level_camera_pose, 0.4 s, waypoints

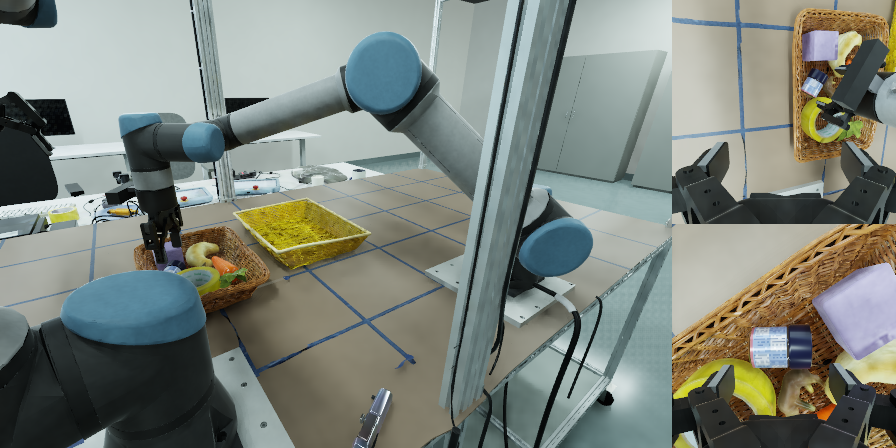R -386 341 666, 1 100 0, -5 0 100, 73. L -538 113 541, 30 93 20, 77 -36 53, 85. Camera 440, 0 38 93, 100 0 0
R403585416501600500495500600073 L365528385530593520577464553085

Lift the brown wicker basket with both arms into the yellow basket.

R416572423494599491522510597040
